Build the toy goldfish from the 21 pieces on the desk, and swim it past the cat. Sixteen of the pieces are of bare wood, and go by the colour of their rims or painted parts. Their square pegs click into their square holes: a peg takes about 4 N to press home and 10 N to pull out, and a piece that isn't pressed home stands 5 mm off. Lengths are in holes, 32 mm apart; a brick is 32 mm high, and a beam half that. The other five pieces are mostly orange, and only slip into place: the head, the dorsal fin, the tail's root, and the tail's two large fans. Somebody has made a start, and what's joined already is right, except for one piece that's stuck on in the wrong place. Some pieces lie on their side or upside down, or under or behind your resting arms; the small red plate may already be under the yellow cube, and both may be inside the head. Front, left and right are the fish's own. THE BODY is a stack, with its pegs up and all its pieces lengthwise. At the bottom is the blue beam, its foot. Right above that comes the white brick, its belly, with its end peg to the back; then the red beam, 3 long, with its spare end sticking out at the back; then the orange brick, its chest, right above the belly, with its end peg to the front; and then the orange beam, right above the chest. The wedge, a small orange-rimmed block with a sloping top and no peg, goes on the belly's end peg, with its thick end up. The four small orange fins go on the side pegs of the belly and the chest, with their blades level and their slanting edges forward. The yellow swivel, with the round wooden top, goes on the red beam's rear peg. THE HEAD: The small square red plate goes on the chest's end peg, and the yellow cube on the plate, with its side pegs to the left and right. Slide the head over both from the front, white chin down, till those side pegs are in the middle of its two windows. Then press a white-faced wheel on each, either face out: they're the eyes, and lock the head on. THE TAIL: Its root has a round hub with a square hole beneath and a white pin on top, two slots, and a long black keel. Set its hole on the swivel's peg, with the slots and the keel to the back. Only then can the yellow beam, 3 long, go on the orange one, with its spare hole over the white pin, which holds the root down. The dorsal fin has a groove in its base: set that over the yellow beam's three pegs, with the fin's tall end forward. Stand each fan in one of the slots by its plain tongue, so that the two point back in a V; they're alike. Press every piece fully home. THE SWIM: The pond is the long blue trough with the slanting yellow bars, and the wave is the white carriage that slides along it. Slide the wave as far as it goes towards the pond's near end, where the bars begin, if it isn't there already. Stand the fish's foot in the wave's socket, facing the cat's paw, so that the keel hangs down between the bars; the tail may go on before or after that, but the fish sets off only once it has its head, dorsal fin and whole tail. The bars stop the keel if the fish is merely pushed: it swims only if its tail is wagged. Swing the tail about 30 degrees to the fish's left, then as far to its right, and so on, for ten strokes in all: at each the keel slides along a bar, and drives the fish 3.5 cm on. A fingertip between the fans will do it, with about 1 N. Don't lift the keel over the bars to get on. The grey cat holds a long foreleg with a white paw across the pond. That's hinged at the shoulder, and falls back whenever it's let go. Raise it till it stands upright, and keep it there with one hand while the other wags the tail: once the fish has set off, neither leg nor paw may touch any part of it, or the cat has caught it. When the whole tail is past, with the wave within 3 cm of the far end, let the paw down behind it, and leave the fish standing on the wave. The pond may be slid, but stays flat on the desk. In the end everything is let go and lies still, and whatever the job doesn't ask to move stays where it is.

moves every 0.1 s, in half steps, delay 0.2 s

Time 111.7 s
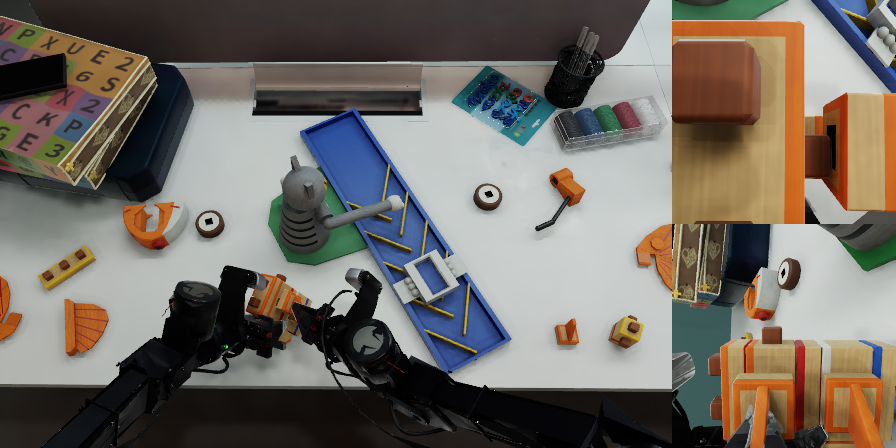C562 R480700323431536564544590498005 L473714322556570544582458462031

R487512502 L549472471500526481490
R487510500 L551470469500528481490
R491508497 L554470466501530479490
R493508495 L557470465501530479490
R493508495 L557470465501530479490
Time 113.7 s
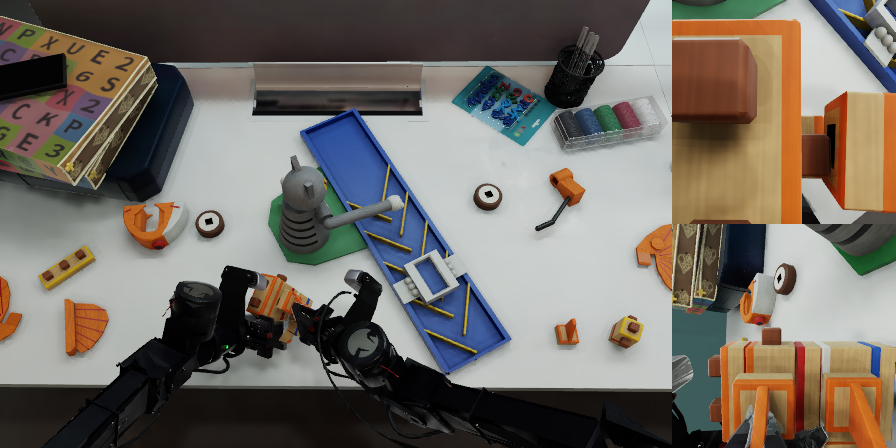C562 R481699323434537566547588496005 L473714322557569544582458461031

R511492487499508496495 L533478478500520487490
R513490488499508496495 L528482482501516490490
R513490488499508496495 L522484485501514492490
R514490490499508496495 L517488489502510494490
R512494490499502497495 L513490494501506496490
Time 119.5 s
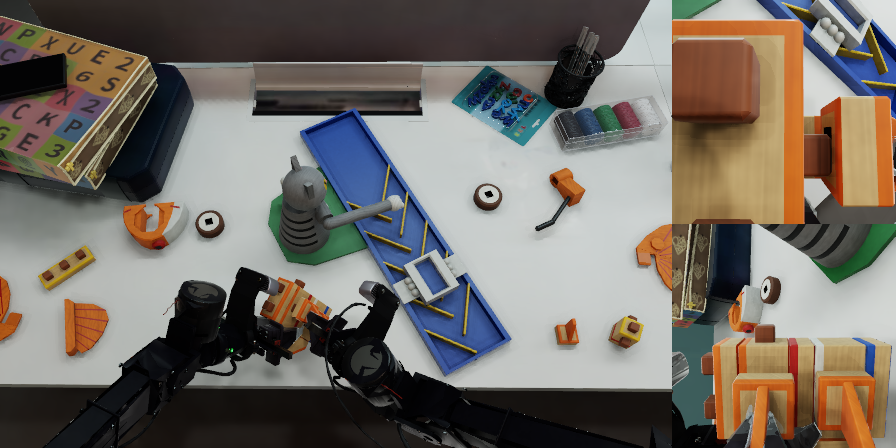C562 R486696318442542570551585491005 L479710319567564537573452452031

R501504498
R504506501
R501504503
R497500501
R496500501
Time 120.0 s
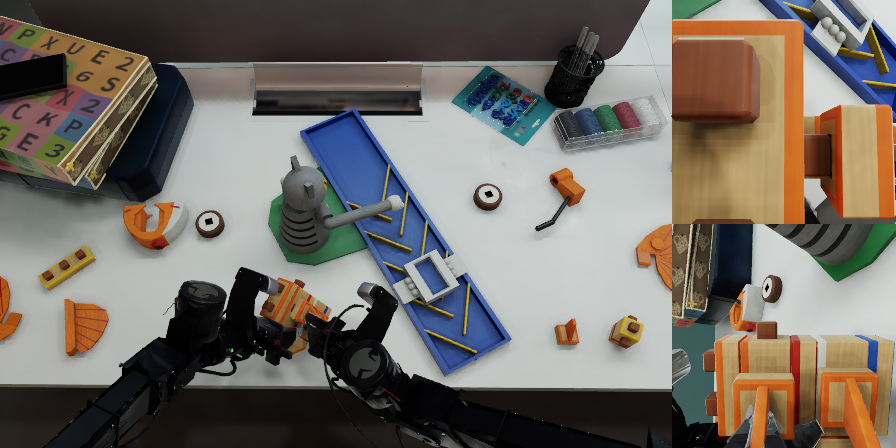C562 R486696318442542570551585491005 L479710319567564537573452452031

R494502504
R495500502
hold
hold
hold
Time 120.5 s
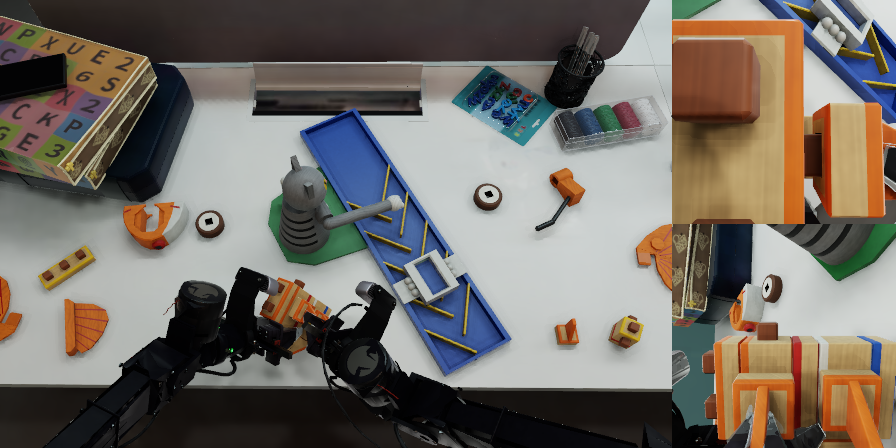C562 R485696318442542570551586491005 L479710318567565537573452452031

R492510504499496502495
R485520505496492505495
R477528505494488506495
R473536503492484506495 L506496496
R475534499492484506495 L511492493500506494490
R476532496492486504495 L515486493503508492490
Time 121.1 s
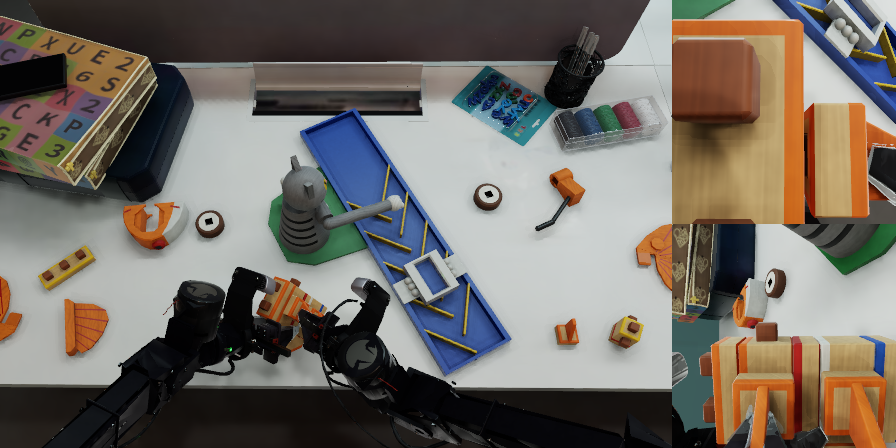C562 R483699320438541567548587491005 L477711319564567539576453455031

R482524491492492497496 L522480491504512489490
R486518486494494494495 L527478489503514486490
R491516488492492493495 L532476488503516486490
R493516489491488497495 L533476486503516486490
R496520488492488504495 L533476486503516486490
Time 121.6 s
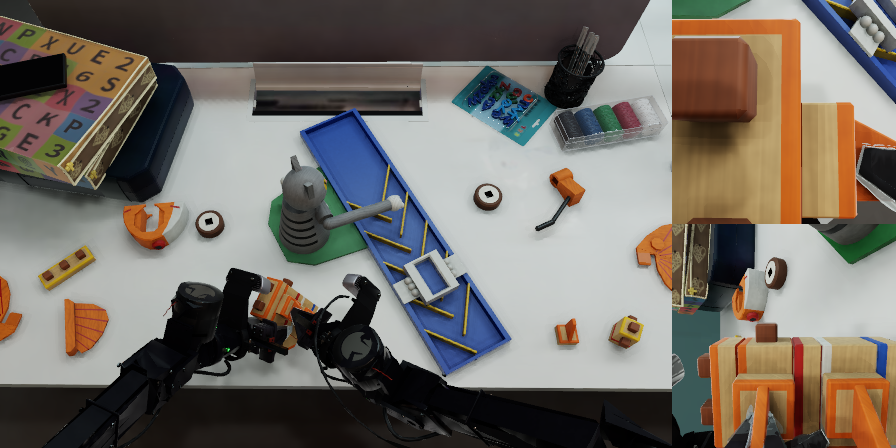C562 R480701322436541565547588492005 L475713320560569541579456458031

R497522486497488509495 L532476488505516487490
R495522485500494506495 L532476488505518487490
R491520484500498500495 L532476488505518487490
R493518485496496494495 L533474486505516487490
R494514487492492493495 L533474486503516484490
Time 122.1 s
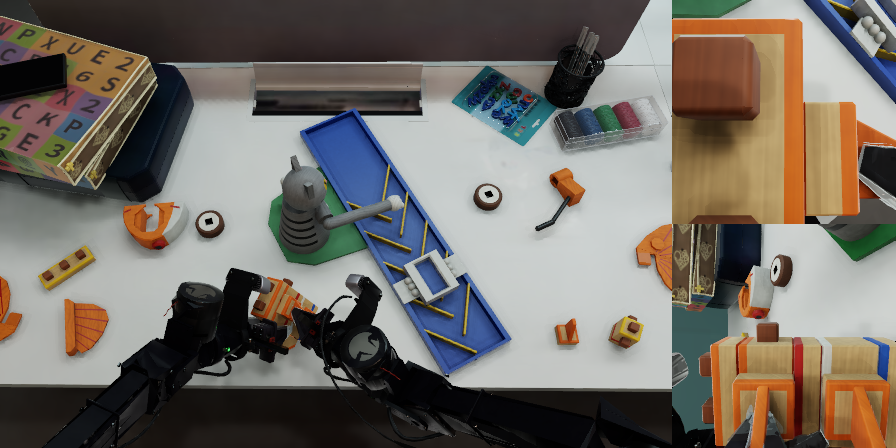C562 R480701322433537564544590493005 L475714320559569541580456459031

R505500485495498490495 L533474486502516484490
R517486483500506487495 L533474486502516484490
R521482484502510488495 L527478489502514488490
R517480487503510491495 L515486493501508492490
R514484490503508492495 L506496496
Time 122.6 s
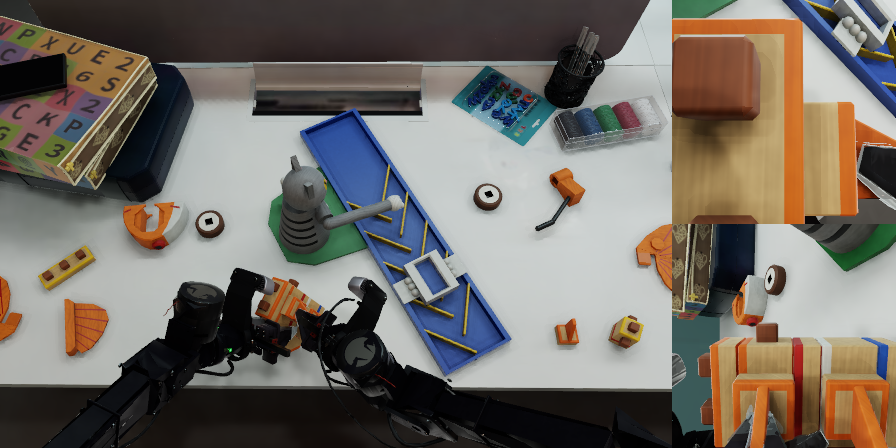C562 R483699320439541568549587492005 L478711319564566539576453454031

R513484492502508494495
R508490496 L493508502499496504490
R503494499 L488510504498494506490
R501496503 L485512505497492508490
L485512505497492508490
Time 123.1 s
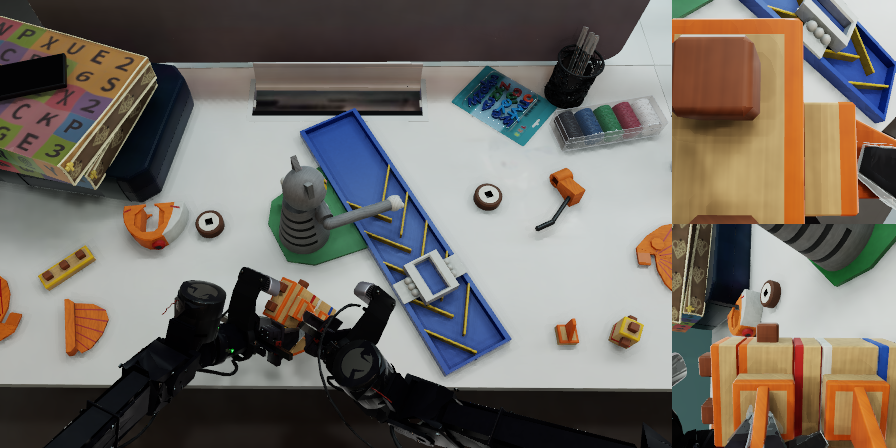C562 R485696319445542572553584491005 L481709318570562536570450450031

R501496503 L485512505500492506490
R501496503 L487512506500492506490
R501496503 L489510507500494506490
R501496503 L489510507498494506490
R501496503 L489510507498494506490
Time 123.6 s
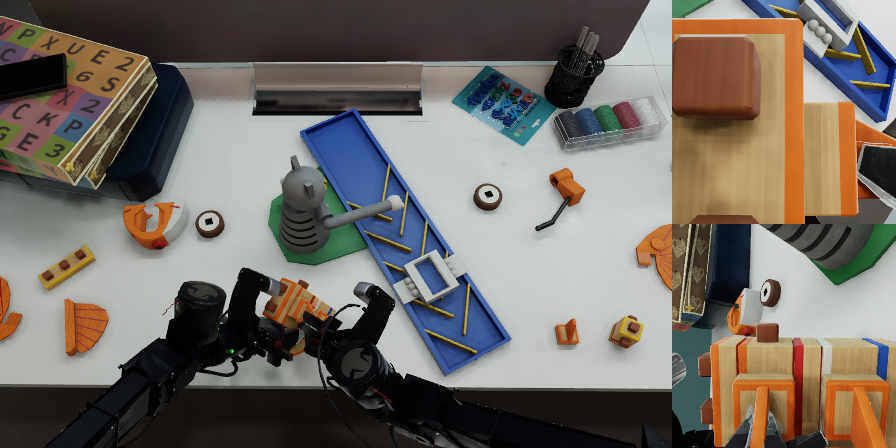C562 R485696318445543572553584490005 L481709318570562536571450450031

R501496503 L490508505499494504490
R501496503 L490508505499496504490
L492508506
L492508504
L492508504501496504490
L492508504501496504490
R502496501 L492506504501496504490
L492506504
L492506504
L492506504
L492506504
L492506504
L492506504
L492506504
L494506504
L494504504
L494504504
